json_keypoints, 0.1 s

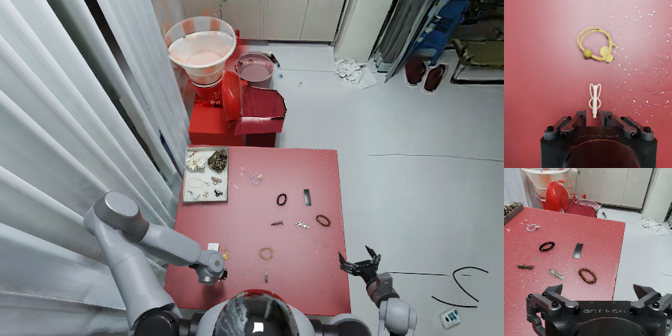R 301 -349 203, 79 19 -59, 26 -97 3, 102. L 198 165 26, 0 1 -100, 0 -100 -1, 22. Camera 33 3 1357, 46 3 -89, 5 -100 -1
{"right": {"points": [207.2, -372.3, 273.4, 285.9, -290.6, 201.0, 317.1, -408.3, 204.5]}, "left": {"points": [197.6, 164.1, 145.6, 198.2, 143.6, 25.5, 198.2, 185.8, 25.7]}}

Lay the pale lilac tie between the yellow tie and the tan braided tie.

{"left": {"points": [231.4, 149.7, 171.8, 236.2, 107.8, 52.0, 236.2, 190.7, 51.7]}}
